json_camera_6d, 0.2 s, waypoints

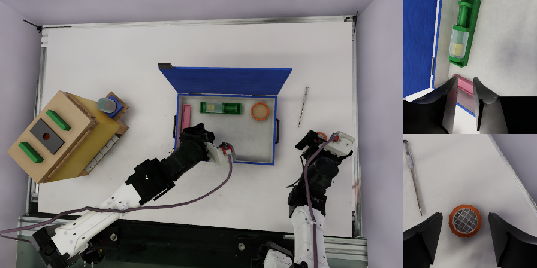R 373 16 811, 48 -74 47, 87 47 -14, 66. L 4 -12 765, 57 -51 64, 24 85 47, 21. Camera 896, -13 -5 -99
{"right": {"position": [0.373, 0.016, 0.811], "rotation": [0.112, -0.476, -0.872, 0.871, 0.469, -0.143], "gripper": 0.066}, "left": {"position": [0.004, -0.012, 0.765], "rotation": [0.785, 0.111, -0.610, 0.243, 0.850, 0.468], "gripper": 0.021}}

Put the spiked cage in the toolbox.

{"right": {"position": [0.374, 0.020, 0.819], "rotation": [0.121, -0.483, -0.867, 0.864, 0.481, -0.148], "gripper": 0.066}, "left": {"position": [-0.033, -0.007, 0.760], "rotation": [0.772, -0.020, -0.635, 0.348, 0.849, 0.397], "gripper": 0.021}}
